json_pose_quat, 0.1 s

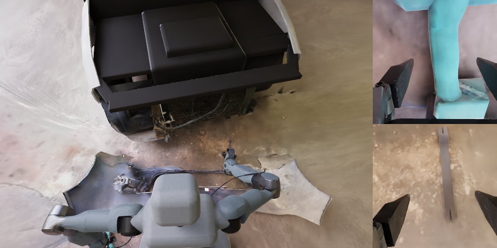R 553 -398 117, 64 -18 -75, -26 -97 1, 74. L -77 541 70, -5 13 -99, -35 93 14, 71. Camera -91 -42 1652, 53 0 -85, -4 -100 -2
{"right": {"position": [0.553, -0.398, 0.117], "rotation": [0.049, 0.927, -0.121, 0.352], "gripper": 0.074}, "left": {"position": [-0.077, 0.541, 0.070], "rotation": [0.011, 0.180, -0.981, -0.068], "gripper": 0.071}}

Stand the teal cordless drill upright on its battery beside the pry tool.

{"right": {"position": [0.548, -0.388, 0.135], "rotation": [0.047, 0.926, -0.117, 0.357], "gripper": 0.085}, "left": {"position": [-0.078, 0.544, 0.058], "rotation": [0.015, 0.180, -0.981, -0.068], "gripper": 0.065}}
